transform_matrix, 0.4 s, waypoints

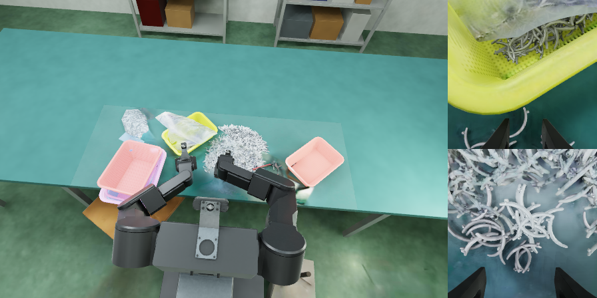R 425 -27 31, 0 0 -100, -8 -100 0, 51. L 501 180 38, 61 15 -78, 22 -97 -1, 23. Camera -134 -37 1229, 52 2 -85, 8 -100 2
right matrix: 0.997 -0.076 -0.005 0.425 -0.076 -0.997 -0.002 -0.027 -0.004 0.002 -1.000 0.031; gripper: 0.051
left matrix: 0.759 0.225 0.611 0.501 0.169 -0.974 0.148 0.180 0.628 -0.009 -0.778 0.038; gripper: 0.023

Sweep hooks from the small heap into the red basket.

right matrix: 0.998 -0.064 -0.003 0.425 -0.064 -0.998 -0.002 -0.023 -0.002 0.003 -1.000 0.032
left matrix: 0.769 0.237 0.594 0.497 0.188 -0.972 0.145 0.178 0.612 0.000 -0.791 0.030; gripper: 0.024
